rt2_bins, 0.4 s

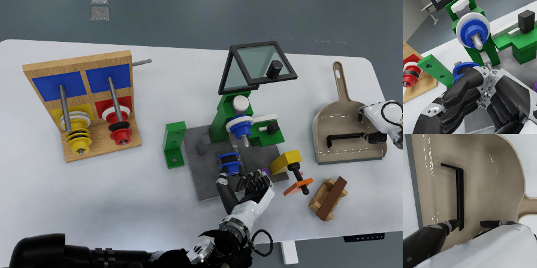R 475 -429 67, 25 6 -97, 96 10 25, 31, tips -34 98 197, -38 153 215, -44 110 161, -64 116 153, -85 122 146. L 332 -6 120, 85 24 -47, 2 -90 -44, 35, tips 40 105 193, 43 174 206, 46 120 151, 68 124 144, 89 128 137. Camera 146 195 762, 39 -19 -90, -7 -98 18

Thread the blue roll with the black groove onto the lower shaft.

0 128 128 128 128 128 128 168 128 128 128 128 128 128 128 128 128 128 128 128 128 128 128 124 117 120 118 131 133 204 128 128 128 128 128 128 128 128 128 128 128 128 128 128 128
